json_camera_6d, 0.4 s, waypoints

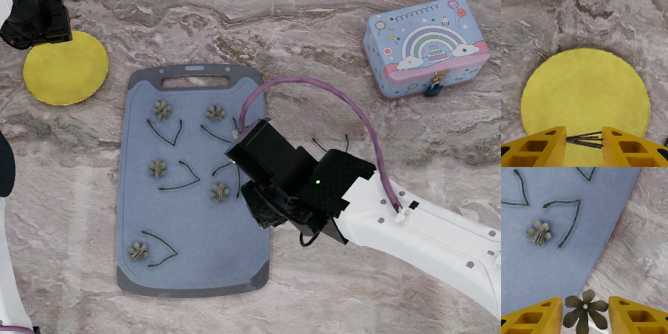R 29 35 811, -19 1 98, 88 -44 17, 31. L -325 -212 926, -3 10 99, 98 -17 5, 24. Camera 871, -2 -36 -93
{"right": {"position": [0.029, 0.035, 0.811], "rotation": [-0.438, -0.896, -0.077, 0.879, -0.444, 0.174], "gripper": 0.031}, "left": {"position": [-0.325, -0.212, 0.926], "rotation": [-0.172, -0.981, 0.094, 0.985, -0.168, 0.047], "gripper": 0.024}}

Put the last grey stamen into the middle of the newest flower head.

{"right": {"position": [-0.034, 0.091, 0.816], "rotation": [-0.516, -0.848, -0.123, 0.827, -0.530, 0.186], "gripper": 0.026}, "left": {"position": [-0.325, -0.210, 0.930], "rotation": [-0.171, -0.980, 0.103, 0.985, -0.167, 0.048], "gripper": 0.020}}
